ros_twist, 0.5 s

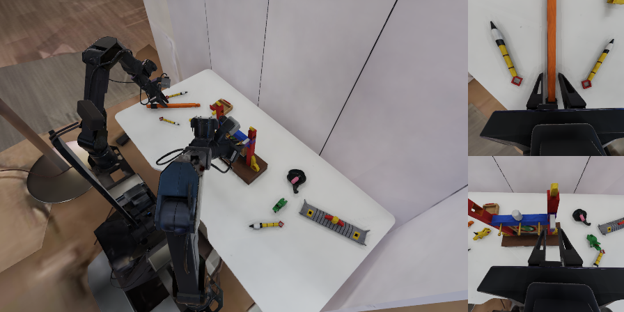R 378 -90 225, 85 2 -53, 3 -100 1, 24. L 370 453 27, 37 -32 -87, -61 -79 3, 31. Camera 30 -471 900, 37 43 -82, 76 -65 0

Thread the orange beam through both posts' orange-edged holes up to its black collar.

right_twist: {linear: {x: 0.000, y: 0.000, z: 0.000}, angular: {x: 0.00, y: 0.00, z: 0.00}}
right_gripper: {position: 0.025}
left_twist: {linear: {x: 0.005, y: -0.005, z: -0.012}, angular: {x: -0.01, y: 0.01, z: 0.00}}
left_gripper: {position: 0.000}
